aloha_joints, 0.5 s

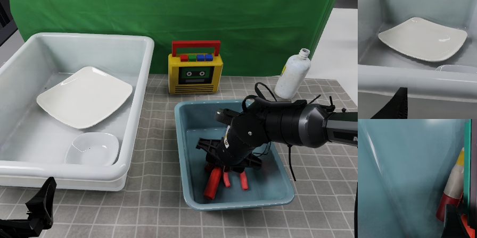R joints 37 105 -63 -5 39 60, 305 -74 39, 21 9 -97, -28 -95 -15, 36. L joints 1 2 0 -10 16 7, 182 298 159, 97 1 -24, 2 -100 4, 100. Camera 18 42 516, 67 -2 -74, 0 -100 4
[0.026, 0.030, 0.004, -0.173, 0.277, 0.120, 1.00, 0.645, 1.837, -1.107, -0.095, 0.675, 1.039, 0.36]

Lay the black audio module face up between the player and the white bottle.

[0.026, 0.030, 0.004, -0.173, 0.277, 0.120, 1.00, 0.636, 1.838, -1.105, -0.095, 0.657, 1.034, 0.35]
